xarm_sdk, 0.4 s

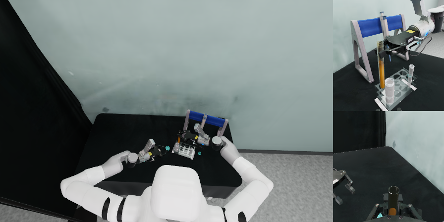R 518 -34 211, 33 92 -21, 94 -33 1, 17. L 419 73 150, 56 -73 -38, -79 -61 0, 33. Camera -94 24 1215, 63 4 -78, 9 -100 1
right.set_servo_cartesian([518.2, -34.0, 211.3, 178.5, -77.8, 71.9])
right.set_gripper_position(211)
left.set_servo_cartesian([419.3, 73.2, 150.0, -179.9, -67.6, -52.5])
left.set_gripper_position(400)

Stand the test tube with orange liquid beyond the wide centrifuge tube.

right.set_servo_cartesian([517.8, -33.7, 181.4, 179.6, -77.5, 70.9])
right.set_gripper_position(0)
left.set_servo_cartesian([419.4, 73.2, 150.2, -179.8, -67.6, -52.6])
left.set_gripper_position(405)
